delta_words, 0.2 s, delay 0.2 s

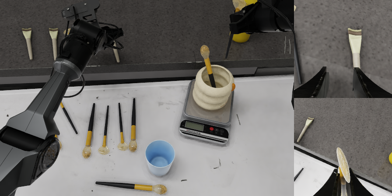R 192 379 487, -40 59 70, 87 0 50, 6. L -138 553 609, -3 71 70, 96 -16 21, 29. Camera 717, 0 81 59, 100 0 0

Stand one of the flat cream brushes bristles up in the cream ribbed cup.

R down 45 tipnear 4 tipright 2 close 3 L right 24 down 17 away 2 tipaway 4 ccw 3 tipleft 3 open 1
